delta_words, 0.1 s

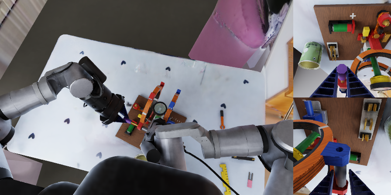R 6 757 156, -13 93 34, -43 25 -87, 28. L -85 758 203, 42 88 -21, 45 0 89, 16. Camera 915, 0 93 37, 100 0 0

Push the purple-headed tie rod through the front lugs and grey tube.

R right 0 tipaway 0 open 1 L right 6 up 1 near 3 tipaway 0 close 16
